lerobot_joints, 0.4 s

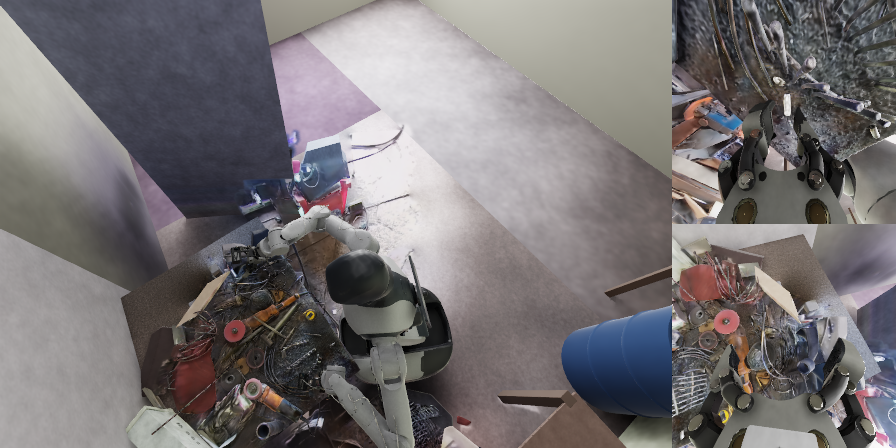R joints -18 -41 53 -109 -37 33 80, 562 -250 318, 80 10 -59, 12 -99 0, 121. L joints 85 -17 -69 -141 26 41 -69, 275 259 40, 29 -6 -96, -22 -98 0, 25. Camera 208 313 1713, -7 -45 -89, -99 14 0
{"right_j1.pos": -18.3, "right_j2.pos": -41.0, "right_j3.pos": 53.1, "right_j4.pos": -108.8, "right_j5.pos": -37.2, "right_j6.pos": 32.6, "right_j7.pos": 80.0, "right_grip.pos": 100, "left_j1.pos": 85.4, "left_j2.pos": -17.0, "left_j3.pos": -69.5, "left_j4.pos": -141.1, "left_j5.pos": 26.2, "left_j6.pos": 40.5, "left_j7.pos": -68.5, "left_grip.pos": 20}

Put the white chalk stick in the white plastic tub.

{"right_j1.pos": -18.3, "right_j2.pos": -41.0, "right_j3.pos": 53.1, "right_j4.pos": -108.8, "right_j5.pos": -37.2, "right_j6.pos": 32.6, "right_j7.pos": 80.0, "right_grip.pos": 100, "left_j1.pos": 84.9, "left_j2.pos": -17.9, "left_j3.pos": -68.2, "left_j4.pos": -140.8, "left_j5.pos": 27.2, "left_j6.pos": 40.6, "left_j7.pos": -68.5, "left_grip.pos": 20}
